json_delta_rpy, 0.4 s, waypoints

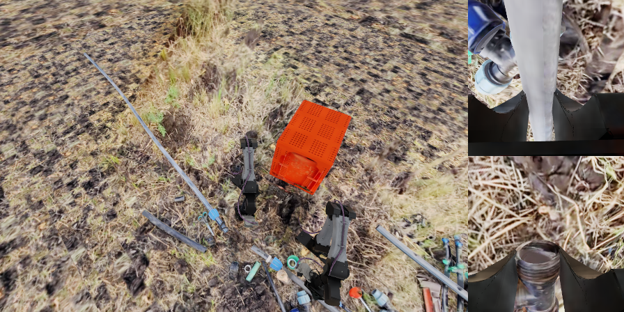R 196 -137 53, 50 17 -85, 76 -56 33, 39. L 225 386 99, 36 -10 -93, -92 -18 -34, 21. Camera 557 176 1324, -42 -42 -81, -71 70 0

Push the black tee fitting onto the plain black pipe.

{"right": {"position": {"x": 29.5, "y": 30.3, "z": 36.9}, "rotation": {"roll": -11.5, "pitch": -16.8, "yaw": 14.2}, "grip": 0.00}, "left": {"position": {"x": 0.8, "y": 1.0, "z": 2.0}, "rotation": {"roll": 0.4, "pitch": -0.2, "yaw": -0.1}, "grip": 0.00}}
